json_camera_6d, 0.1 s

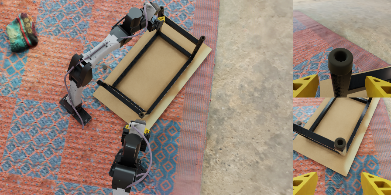R -37 132 1017, 15 -54 83, 97 22 -4, 55. L 59 -412 1189, 76 -51 39, 60 78 -16, 55. Camera 1366, 0 -18 -98
{"right": {"position": [-0.037, 0.132, 1.017], "rotation": [0.163, -0.815, -0.556, 0.974, 0.221, -0.038], "gripper": 0.055}, "left": {"position": [0.059, -0.412, 1.189], "rotation": [0.225, -0.358, -0.906, 0.604, 0.781, -0.158], "gripper": 0.055}}

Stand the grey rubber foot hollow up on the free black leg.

{"right": {"position": [-0.037, 0.132, 1.017], "rotation": [0.162, -0.815, -0.556, 0.975, 0.220, -0.039], "gripper": 0.056}, "left": {"position": [0.005, -0.379, 1.184], "rotation": [0.337, -0.481, -0.809, 0.635, 0.751, -0.181], "gripper": 0.056}}
